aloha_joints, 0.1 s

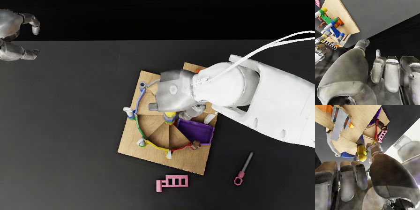R joints 112 -25 -32 87 -107 -2 28, 419 2 211, 0 0 -100, -36 -93 0, 42, tips -53 -69 198, -49 -120 198, -26 -77 96, -8 -80 90, 10 -86 79. L joints 111 -60 -26 73 -80 14 8, 565 331 251, 3 -26 -97, 99 12 0, 38, tips -50 72 195, -48 119 196, -25 79 99, -6 81 93, 14 87 84. Camera 260 33 1030, 20 0 -98, 2 -100 0
[1.934, -1.050, -0.450, 1.277, -1.404, 0.249, 0.131, 0.39, -0.050, 0.072, 0.195, -0.048, 0.119, 0.196, -0.025, 0.079, 0.099, -0.006, 0.081, 0.093, 0.014, 0.087, 0.084, 1.947, -0.443, -0.561, 1.524, -1.875, -0.043, 0.487, 0.44, -0.053, -0.069, 0.198, -0.049, -0.120, 0.198, -0.026, -0.077, 0.096, -0.008, -0.080, 0.090, 0.010, -0.086, 0.079]

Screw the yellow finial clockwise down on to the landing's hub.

[1.934, -1.050, -0.450, 1.277, -1.404, 0.249, 0.131, 0.42, -0.050, 0.072, 0.195, -0.048, 0.118, 0.195, -0.025, 0.079, 0.099, -0.006, 0.081, 0.093, 0.014, 0.087, 0.084, 1.962, -0.429, -0.592, 1.521, -1.856, -0.064, 0.479, 0.43, -0.052, -0.069, 0.198, -0.049, -0.120, 0.198, -0.026, -0.077, 0.096, -0.008, -0.080, 0.090, 0.010, -0.086, 0.079]
